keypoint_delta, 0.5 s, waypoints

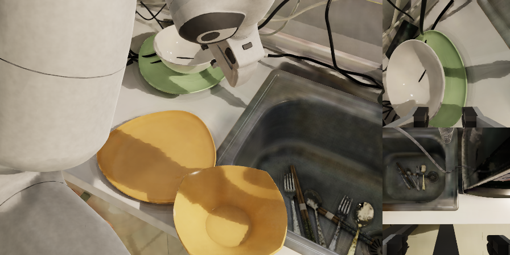R 451 379 259, 1 100 5, 86 1 -51, 78. L 47 609 770, -24 88 40, 47 47 -75, 32. Camera 733, 1 74 67, 100 -1 0

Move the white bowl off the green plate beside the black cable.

L504510510498498505504501499
